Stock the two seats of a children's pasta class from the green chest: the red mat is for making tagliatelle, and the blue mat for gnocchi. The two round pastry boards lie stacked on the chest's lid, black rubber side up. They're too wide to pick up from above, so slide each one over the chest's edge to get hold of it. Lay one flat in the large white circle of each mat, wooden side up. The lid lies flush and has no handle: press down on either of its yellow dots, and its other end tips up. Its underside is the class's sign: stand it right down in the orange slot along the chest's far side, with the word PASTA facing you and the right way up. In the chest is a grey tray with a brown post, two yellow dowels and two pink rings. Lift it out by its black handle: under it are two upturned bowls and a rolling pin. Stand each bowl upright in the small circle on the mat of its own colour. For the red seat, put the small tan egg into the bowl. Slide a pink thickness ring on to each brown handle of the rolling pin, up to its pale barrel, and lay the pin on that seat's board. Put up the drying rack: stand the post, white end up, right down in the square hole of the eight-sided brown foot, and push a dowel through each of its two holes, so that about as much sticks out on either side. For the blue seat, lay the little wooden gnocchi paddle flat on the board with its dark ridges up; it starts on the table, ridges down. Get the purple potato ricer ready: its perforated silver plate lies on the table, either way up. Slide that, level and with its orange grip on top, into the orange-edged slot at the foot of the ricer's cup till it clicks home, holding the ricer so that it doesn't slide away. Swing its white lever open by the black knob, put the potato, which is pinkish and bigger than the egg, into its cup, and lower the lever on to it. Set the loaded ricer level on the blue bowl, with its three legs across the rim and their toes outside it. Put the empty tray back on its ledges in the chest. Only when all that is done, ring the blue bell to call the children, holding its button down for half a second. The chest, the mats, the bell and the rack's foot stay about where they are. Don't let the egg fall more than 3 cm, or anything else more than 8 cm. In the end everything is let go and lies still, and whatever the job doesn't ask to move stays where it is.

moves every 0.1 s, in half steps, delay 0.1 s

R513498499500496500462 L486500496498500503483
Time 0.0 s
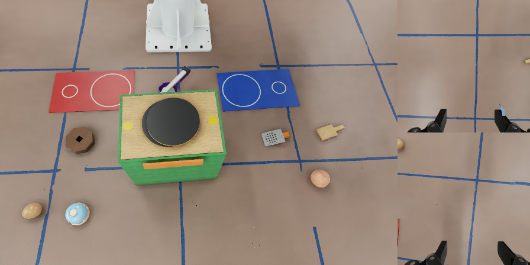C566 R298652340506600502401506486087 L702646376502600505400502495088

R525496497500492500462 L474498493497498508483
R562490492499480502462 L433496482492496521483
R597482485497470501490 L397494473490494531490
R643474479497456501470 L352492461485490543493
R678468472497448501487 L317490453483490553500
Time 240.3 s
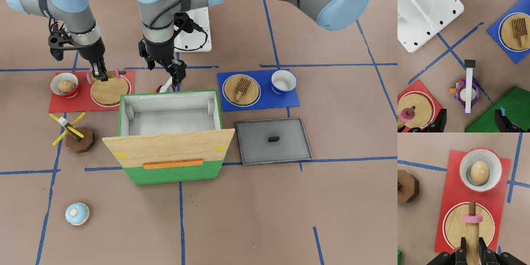C566 R428683383499600501478499598024 L481666370500600500581500441088

R503496499
hold
hold
hold
hold
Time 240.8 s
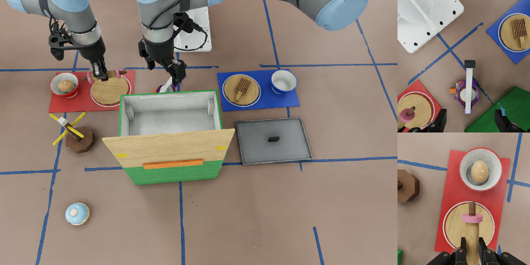C566 R429683383499600501478499598024 L481666370500600500581500441088

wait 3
R498516499 L500512500
R498532499 L500524500
R496560500 L499560497
R496586500 L501592498
R494584501 L499616497
R496576502 L498628499
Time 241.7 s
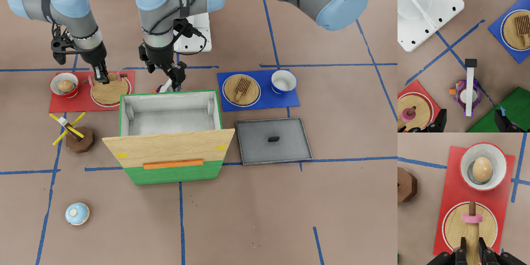C566 R429688382500600500478500597024 L480671370500600500581500441088

R497560501 L500614500
R499546502 L500596500
R499532502 L502576501
R499520502 L502560501
R499512502498500499521 L502542501
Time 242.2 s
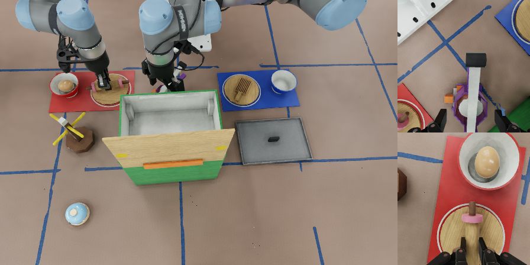C566 R428696382500600500478499597024 L480687370500600500581500441088

R501508503498500499521 L503526499
R499506502500500500521 L503516499500500500460
R499504502500500500521 L503508499500500500460
R499504502500500500520 L502506501500500500460
R499502502500500500505 L502504501
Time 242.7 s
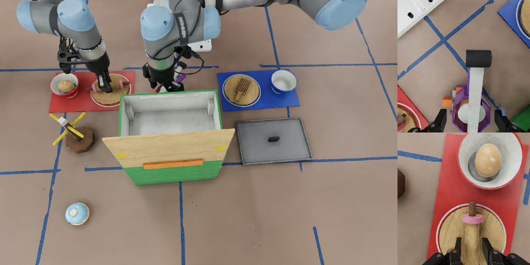C566 R428698383500600500478500597042 L480691370500600500581500441082

L502504501500500500460
L502502501500502500460
L502502501500502500460
L503502502500502500460
L503502502
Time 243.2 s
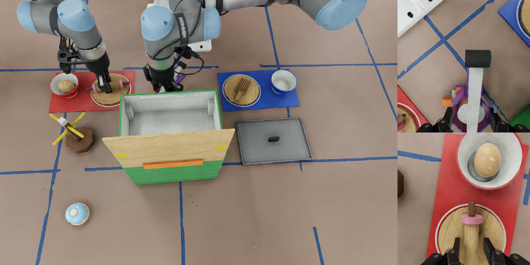C566 R428698383500600500478500597045 L480691370500600500580500441066

L503502502
L503502502
L503502502
L503502502
L503502502
L503502502
L503502502
L503502502
R501486498 L503488502
R501472498 L503474502
R498444499500500500540 L511446502
R496418500500500500540 L513418501
R482386498500500500540 L547406501
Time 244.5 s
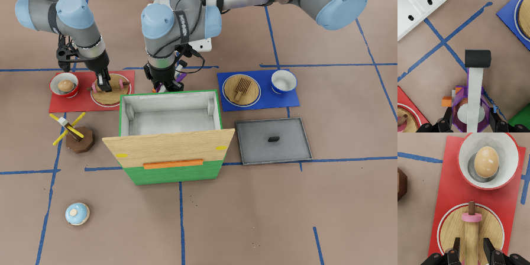C566 R428695383500600500478500597045 L480689370500600500580500440066

R471358498500500500540 L580402501
R461344499500500500535 L623408507
R455338500500500500519 L658416512
R460362501 L684428516
R467388500 L700440519
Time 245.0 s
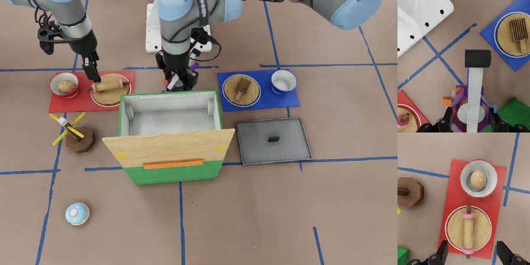C566 R424674382500600500478500597085 L493676371500600500580500440066

R477426500 L710452523
R486456500 L714460523
R491476499 L718468526
R496490500 L718474526
R497496501 L717480527
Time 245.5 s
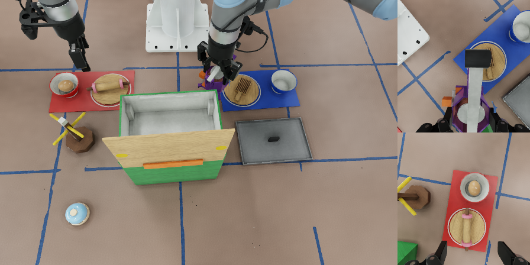C566 R421663382500600500478500597087 L525670375500600500580500440066

L718484528
L717486530
L716488532
L706488533
L695486532
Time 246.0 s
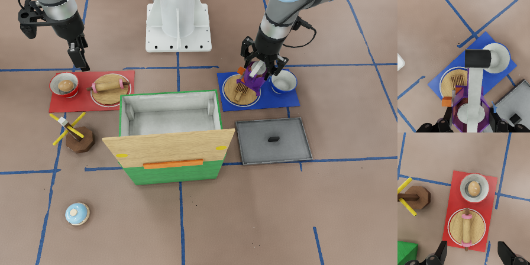C566 R421663382500600500478500597087 L558668379500600500580500440066

L657486528
L623484523
L580486515
L547488508
L524492503
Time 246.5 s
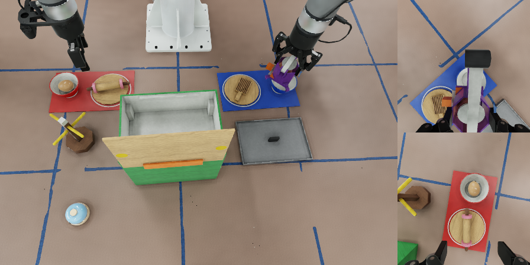C566 R421663382500600500478500597087 L580667383500600500580500440066

L512494500
L506496499
L501496498
L501496498
hold
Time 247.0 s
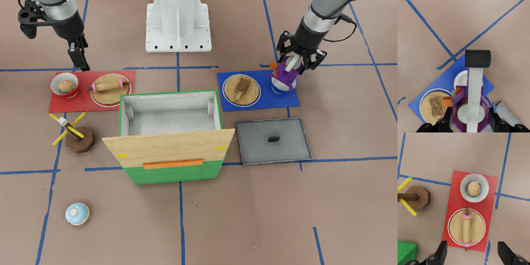C566 R421663382500600500478500597087 L582666384500600500580500440066

hold
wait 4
L503510507
L508520514
L518538528
L529556540
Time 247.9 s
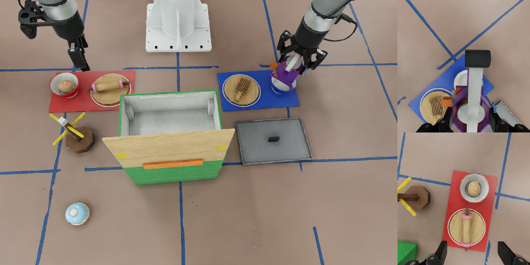C566 R421663382500600500478500597087 L583666384499600500580500440066

L527564536
L523566531
L515558521
L509548513
L505538508
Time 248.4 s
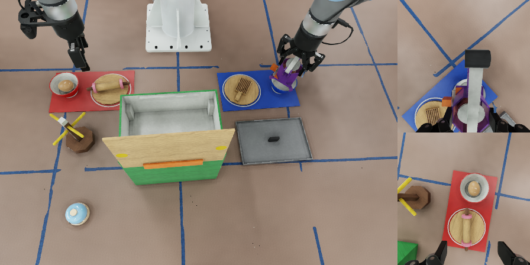C566 R421663382500600500478500597087 L586675388499600500580500440066

L502532504
L502522504
L502516501
L501510503501498498522
L499506502501498498522
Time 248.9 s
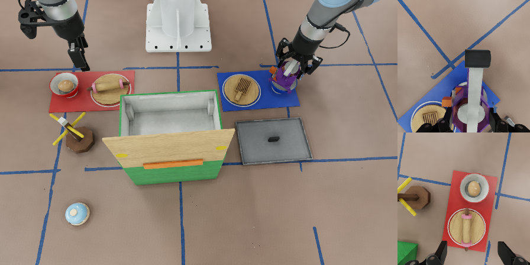C566 R421663382500600500478500597087 L586679389500600500580500440066

L499504502501498498522
L499504502501500498522
L500502500500500500520
L502502501500500500505
hold
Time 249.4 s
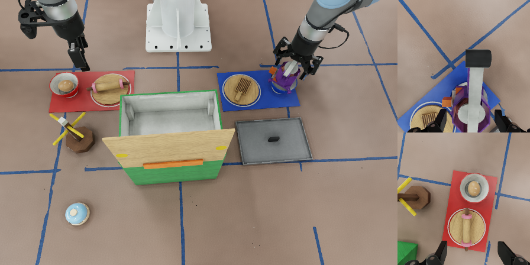C566 R421663382500600500478500597087 L586679389500600500580500441088

hold
hold
L502486501
L500472500
L500438500
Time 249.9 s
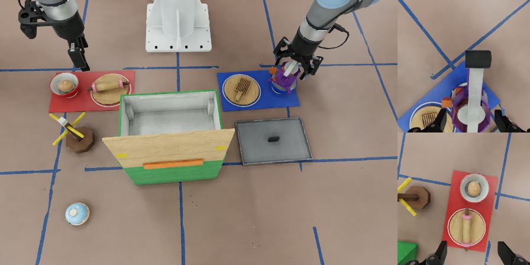C566 R421663382500600500478500597087 L586679389500600500580500441087

L499406497
L500400496500488500460
L499402494500478500460
L499416487500456500460
L497430482500436500490
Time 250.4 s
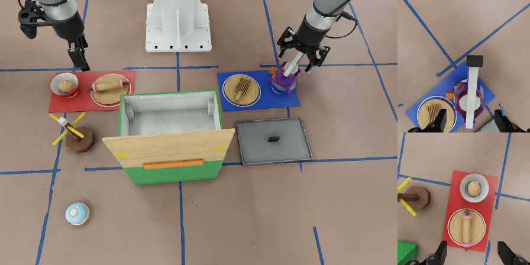C566 R421663382500600500478500597087 L586668389500600500583500444082

L489444460500408500460
L485452441498384499466
L477470408498360499480
L471486380498344499480
L465512353500332500487
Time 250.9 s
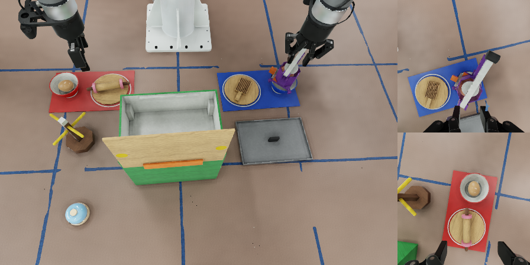C566 R421663382500600500478500597087 L585660382500600500599500490036

L461530332500326500500
L457552317500322500500
L456568310500322500500
L458582318500328500500
L460588331500336500500
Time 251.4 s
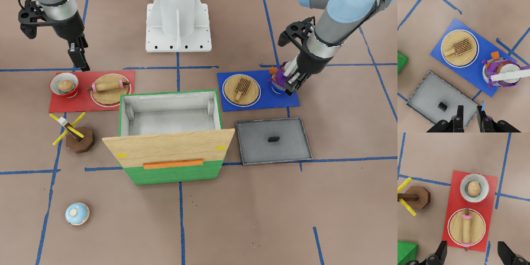C566 R421663382500600500478500597087 L579666358500600501570499571028

L466584358500358500500
L472578383500376500500
L479562413498406499500
L485546437498430499500
L491528459497456501500
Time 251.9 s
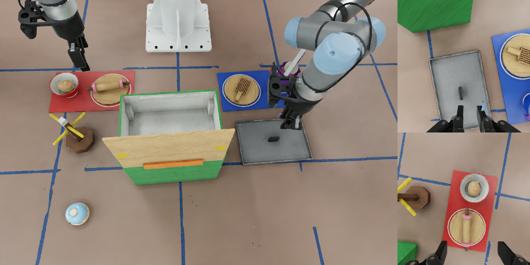C566 R421663382500600500478500597087 L574678338500600501506499600028

L494516475499474502500
L498506485499486502500
L498500492500494500500
L499498494
L499496494
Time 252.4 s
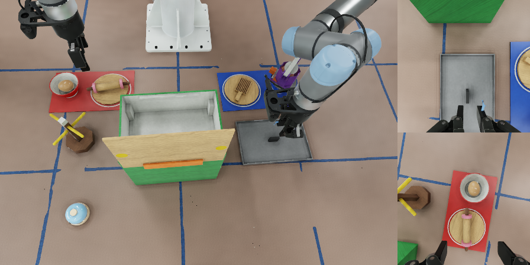C566 R421663382500600500478500597087 L574682335500600500491500600028

L499496497
hold
hold
hold
hold
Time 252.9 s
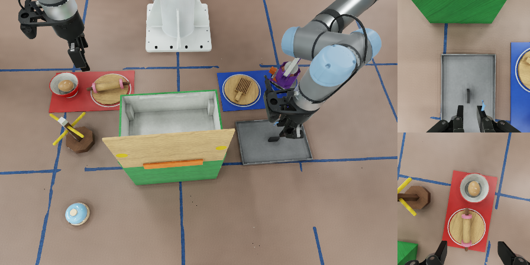C566 R421663382500600500478500597087 L574681334500600500491500600028

hold
L500516500
L500532500
L500570500
L501604503
L499610502
L499604502
L498586503
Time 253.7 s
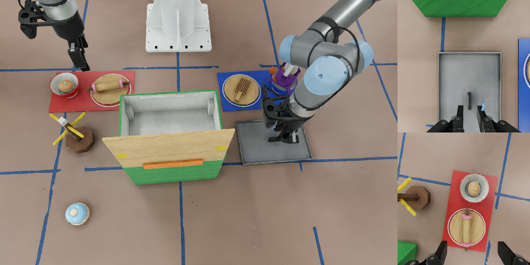C566 R421663382500600500478500597087 L574691334500600500491500600028

L500570504
L500548504
L500532504
L499520502500498500472
L499512502500498500472
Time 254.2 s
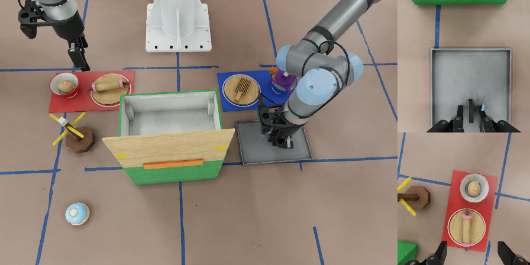C566 R421663382500600500478500597087 L574700334500600500491500600028

L499506502500498500472
hold
L499500502500500500482
L499498502500500500491
L499498502500500500491
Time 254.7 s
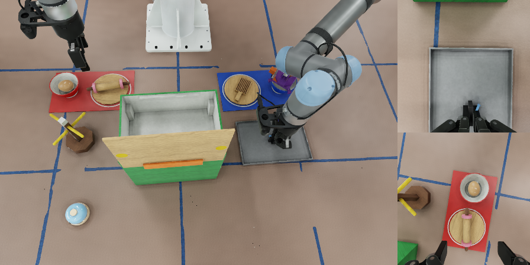C566 R421663382500600500478500597087 L574701334500600500490500600009

L499498502500500500491
L499484502
L499470502
L500430500
L501394498
L499350494
L493320496
L483300494
